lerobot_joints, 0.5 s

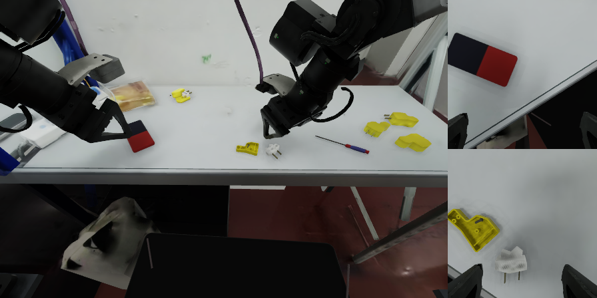R joints 43 112 76 -34 2 7, 320 -105 64, 28 21 -94, 59 -81 -1, 61. L joints -35 74 47 -35 -2 -3, 256 229 127, 42 -25 -88, -52 -86 -1, 89. Camera -6 4 338, 69 3 -72, 3 -100 -2
{"right_j1.pos": 43.3, "right_j2.pos": 111.7, "right_j3.pos": 75.9, "right_j4.pos": -34.0, "right_j5.pos": 2.0, "right_j6.pos": 7.1, "right_grip.pos": 68, "left_j1.pos": -35.0, "left_j2.pos": 73.8, "left_j3.pos": 47.4, "left_j4.pos": -35.0, "left_j5.pos": -2.0, "left_j6.pos": -3.2, "left_grip.pos": 99}

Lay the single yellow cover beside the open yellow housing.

{"right_j1.pos": 34.9, "right_j2.pos": 119.8, "right_j3.pos": 93.1, "right_j4.pos": -44.7, "right_j5.pos": 1.6, "right_j6.pos": 3.1, "right_grip.pos": 80, "left_j1.pos": -35.0, "left_j2.pos": 73.8, "left_j3.pos": 47.4, "left_j4.pos": -35.0, "left_j5.pos": -2.0, "left_j6.pos": -3.2, "left_grip.pos": 100}
